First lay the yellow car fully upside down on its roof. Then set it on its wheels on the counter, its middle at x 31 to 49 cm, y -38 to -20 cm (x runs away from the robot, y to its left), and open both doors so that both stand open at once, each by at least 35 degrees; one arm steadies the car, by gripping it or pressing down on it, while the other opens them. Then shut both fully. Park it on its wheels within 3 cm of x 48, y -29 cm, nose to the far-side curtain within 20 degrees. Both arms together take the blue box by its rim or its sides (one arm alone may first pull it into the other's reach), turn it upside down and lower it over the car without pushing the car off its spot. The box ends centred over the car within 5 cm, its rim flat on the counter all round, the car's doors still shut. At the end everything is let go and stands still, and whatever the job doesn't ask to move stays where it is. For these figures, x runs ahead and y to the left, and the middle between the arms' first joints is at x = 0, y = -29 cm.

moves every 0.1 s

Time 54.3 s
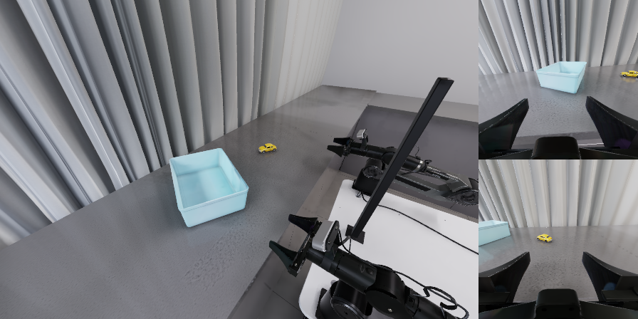C533 R611605444421508561562504579099 L526603324423506563564504577099

R497494502499500494494 L498493501500499494494
R495488503499499487494 L495485503500499488494
R491480506499498481488 L491477505500498483488
R487470507500496480488 L489472506501497481488
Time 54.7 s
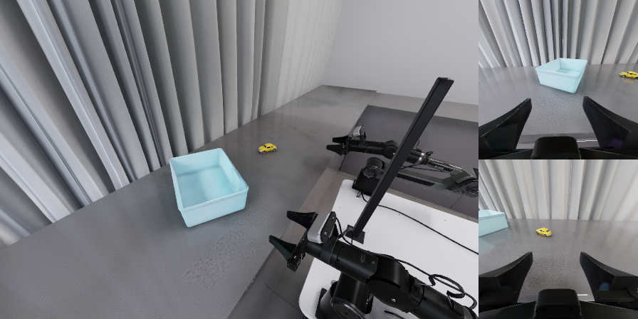C533 R610605445423523560561499579086 L524599325424517562563498578086

R481469510500494478488 L484480507500494478488
R476470513501492476492 L480488508499492475488
R469473518500489475500 L474490511499489474488
R463475521499486474500 L470487513500487473488
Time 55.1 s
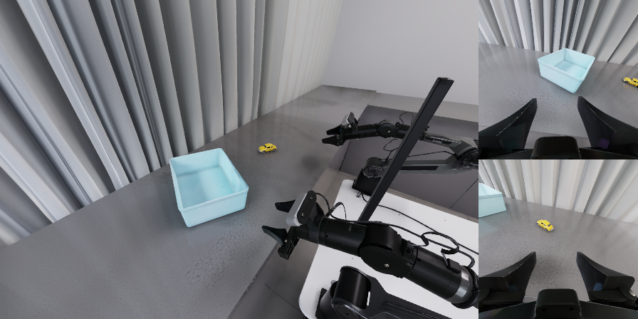C533 R602598449428546552552486584076 L517594328426539555553482583067

R453481524497482475500 L463485515499482475490
R447486526496480476500 L458485516498479476495
R444496529495477478500 L453490517497476479500
R442502530494476480500 L451494518496475481500
